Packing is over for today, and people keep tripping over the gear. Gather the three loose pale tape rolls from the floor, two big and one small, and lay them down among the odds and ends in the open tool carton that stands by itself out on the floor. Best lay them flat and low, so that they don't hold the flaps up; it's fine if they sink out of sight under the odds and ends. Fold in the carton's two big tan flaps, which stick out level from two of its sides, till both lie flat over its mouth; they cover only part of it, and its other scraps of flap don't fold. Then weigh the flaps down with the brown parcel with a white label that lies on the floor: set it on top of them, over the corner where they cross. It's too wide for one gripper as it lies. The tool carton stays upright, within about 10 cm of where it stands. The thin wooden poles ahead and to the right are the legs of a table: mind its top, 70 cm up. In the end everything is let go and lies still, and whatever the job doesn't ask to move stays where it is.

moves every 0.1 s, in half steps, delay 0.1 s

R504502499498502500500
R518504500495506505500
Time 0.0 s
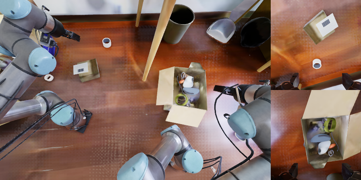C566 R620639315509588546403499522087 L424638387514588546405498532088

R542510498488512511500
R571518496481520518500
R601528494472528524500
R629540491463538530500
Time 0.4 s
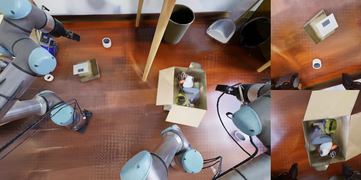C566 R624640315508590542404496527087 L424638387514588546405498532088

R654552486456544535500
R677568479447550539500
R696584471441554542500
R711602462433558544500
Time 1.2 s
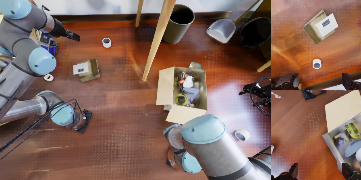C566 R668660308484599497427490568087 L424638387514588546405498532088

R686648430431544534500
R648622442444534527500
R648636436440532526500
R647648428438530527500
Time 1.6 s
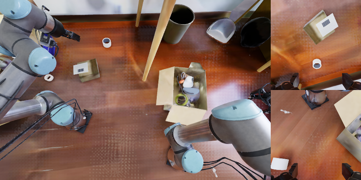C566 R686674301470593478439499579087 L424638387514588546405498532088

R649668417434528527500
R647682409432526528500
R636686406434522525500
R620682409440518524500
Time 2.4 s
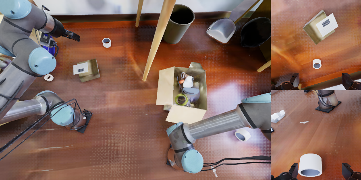C566 R717715281446563444452531582087 L424638387514588546405498532088

R527558470483502507500
R517534482491502504500
R508518490
R505508495
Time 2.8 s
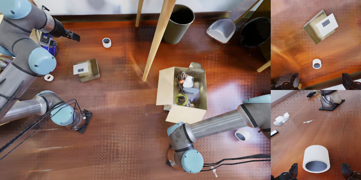C566 R720721278444558441452536580087 L424638387514588546405498532088

R504504497
hold
hold
hold
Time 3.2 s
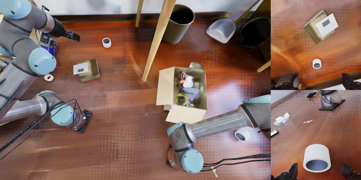C566 R720722277444557440452536580087 L424638387514588546405498532088

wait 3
L495508505498498500500
L482528520496492501500
L457562541491482504500
L423604564483470505500
L383646580477458507500
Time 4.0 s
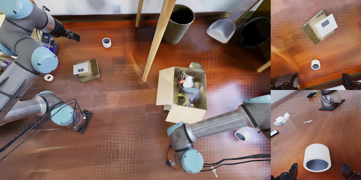C566 R720722277444557440452536580087 L421642390511589545404498528088

L340688585471448506500
L364656564475456505500
L329684552472450504500
L298710530467444500500
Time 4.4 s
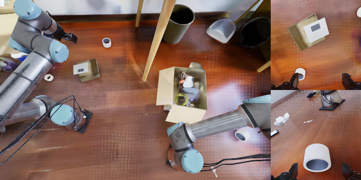C566 R720722277444557440452536580087 L407660399502593537401498511088

L332672517473454499500
L301700493469448496500
L351648487477462496500
L321676460475454495500
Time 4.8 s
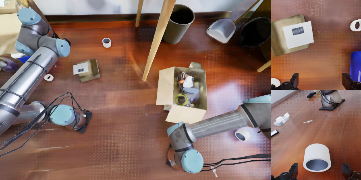C566 R720722277444557440452536580087 L385682402495597525400498491088

L302700429472448491500
L338664434478456492500
L329678408476452491500
L337676388477452488500
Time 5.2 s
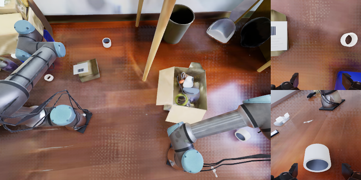C566 R720722277444557440452536580087 L362705395494599512405498470088

L375638407482462489500
L384634397482462489500
L405616401485468489500
L426594415488474490500
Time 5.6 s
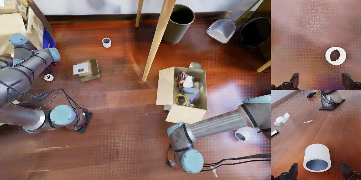C566 R720722277444557440452536580087 L347721385497600505410499456088

L449566439493482493500
L470540461495488497500
L484522479498494498500
L491512487
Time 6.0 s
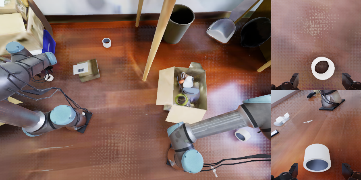C566 R720722277444557440452536580087 L340730377500600501414500449088

L496506493
L497504496
hold
hold
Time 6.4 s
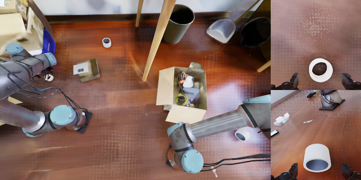C566 R720722277444557440452536580087 L340731376500600500415500448088

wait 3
R493506493 L500504500500500500491
R485510485 L500510498500500500491
R477516478498500498500 L499516496500500500491
R477514476 L499518496
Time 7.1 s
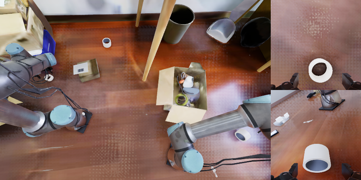C566 R719723277444557440452536580087 L339732376500600500415500448085

R474516473 L499520496
R474518471496500499500 L499522496
R471518467 L501524496
R474518471496500499500 L501522496
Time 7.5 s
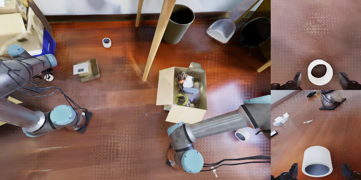C566 R716725274444557440452537580087 L339734375500600500415500448079

R476522470 L501520496
R478526470 L500520498
R480530469 L500520498
R484528473 L500518498
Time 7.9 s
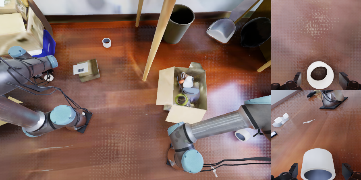C566 R713728270444556439452538579087 L339737375500600500415500448079

R486530472 L500518498
R489532474 L500516498
R488534472 L500514498
R491528477 L500510500
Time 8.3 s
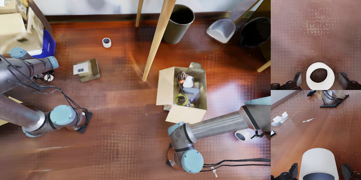C566 R711731267444556439452539579087 L339739375500600500415500448079

R493522483 L500508500
R495516487 L500506500
R498510490500500498460 L502506500500500500460
R498506492500500498460 L502504500500500500460
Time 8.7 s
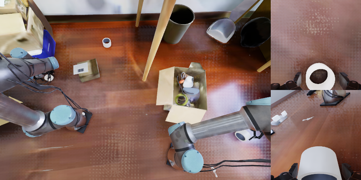C566 R710734265444556439452539579087 L339740375500600500415500448079

R499502494500500498460 L502502500500500500460
hold
R500500498500500500460 L500500500500500500460
R500500498500500500460 L500500500500500500460
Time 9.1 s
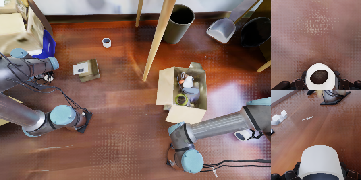C566 R710734265445557439453539579076 L339740375500600500415500448055

R500500498500500500460 L501494496500500500460
L502496498500500500460
L502496498500500500460
L500496498
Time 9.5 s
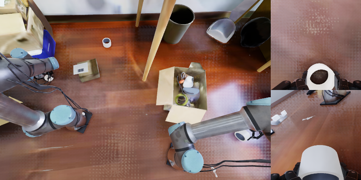C566 R710734265445557439453539579076 L340740374500600500415500448054

L500496500
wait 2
R496470503502498500490 L504466499
R493440504 L510434498500504502490
R463412509511488496490 L540408488500516510490
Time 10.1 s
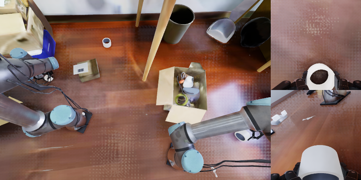C566 R710733265445557439452539579076 L340738374500600500415500448054

R434396517520480490490 L571392480500528518490
R405392523532472486490 L602388469499540525490
R383394529539468482490 L622392459498548531490
R370398532543464481490 L634396455498552533490
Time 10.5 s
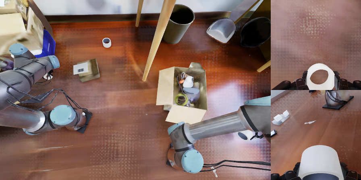C566 R702720266453565440447534578076 L349724371493600500409493458053

R364402533545462481490 L640398454499554535490
R360404534545460481490 L641400451499556535490
R360404534547460480490 L643402451497556535490
R360404536547460480490 L643402451497556535490
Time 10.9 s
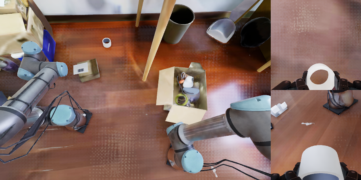C566 R688709270465577446439525575076 L364713366480598502405481477053

R360404536547460480490 L641402451499556535490
R360404536547460480490 L641400451499558535490
R360404536547460480490 L642396453499558535490
R358404536547460478490 L642394453499558537490
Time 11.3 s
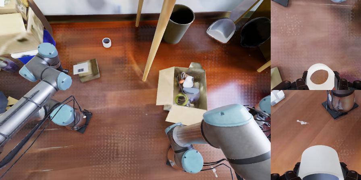C566 R672697274480589458429516568076 L381701360467594506406467499053

R358404536547460478490 L642394453501558536490
R358404536547460478490 L640394456501558536490
R360404536545460481490 L640394456501556535490
R393430527534470485490 L606420467501544526490
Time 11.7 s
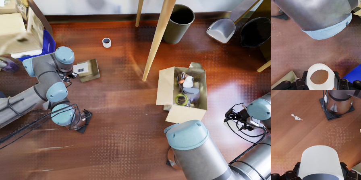C566 R653684279496597477418510557076 L401687354455588516416452524053

R426454519523478491490 L573444477502530518490
R458476513513488495490 L542468486500518510490
R479488506507494496490 L523484493501508506490
R489496504 L514492497
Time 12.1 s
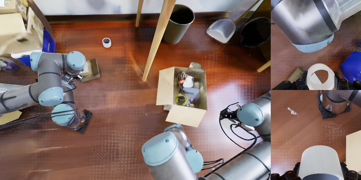C566 R644678281501599486414508551076 L409681351451584522423446534053

R495498503 L508496498
L506498501
hold
hold
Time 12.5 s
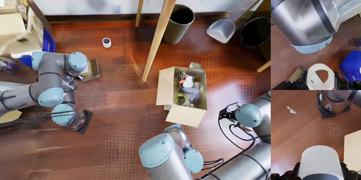C566 R643678281502599487414508550076 L410680351450584523424445534053

hold
hold
hold
hold
hold
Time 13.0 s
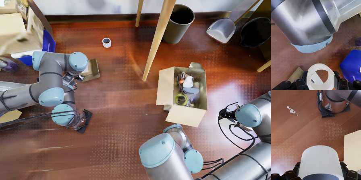C566 R643678281502599487414508550076 L410680351450584523423445534053

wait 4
L506496499500502498490
L527486503498504498490
L560468506495508495490
L606448511492512491490
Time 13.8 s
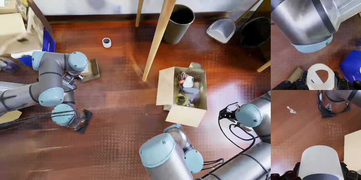C566 R644678281502599487414508550076 L411680352451584523423446534053

L656428516489516488490
L706414518487520484490
L755404521484526481490
L711424515487522484490
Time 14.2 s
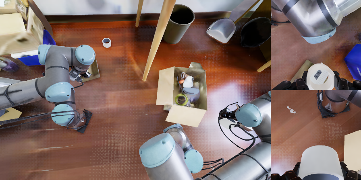C566 R644678281502599487414509550076 L430671354457588522423452542053

L747426514484526483490
L786430512484528479490
L736446508486524482490
L786450504486528480490
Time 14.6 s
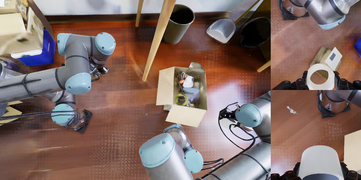C566 R644678281502599487414509550076 L460662356466592520425461553053

L717466502489522486490
L773472497486528482490
L709482495489522486490
L773490488486528480490
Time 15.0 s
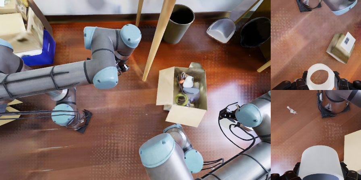C566 R644678281502599487414509550076 L485658356473594518428467561053

L712496488491522485490
L777508479488530480490
L717510481491524485490
L777524469488530480490
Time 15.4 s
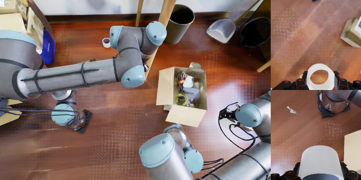C566 R644678281502599487414508550076 L514657355481597516432475569053

L713522474491524485490
L769542461488530480490
L708536467491524485490
L758558453488530482490
